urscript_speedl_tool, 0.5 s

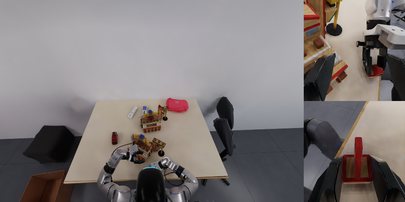R -16 979 224, -78 51 -36, -42 -1 91, 31. L -59 866 297, 87 48 8, 24 -29 -93, 63. Camera 1004, 0 72 70, 100 -1 0

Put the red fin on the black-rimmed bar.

speedl(in_tool([0.023, 0.001, -0.014, 0.00, 0.00, 0.00]), a=5) # right
rq_move(255) # right
speedl(in_tool([0.000, 0.000, 0.000, 0.00, 0.00, 0.00]), a=5) # left
rq_move(55) # left
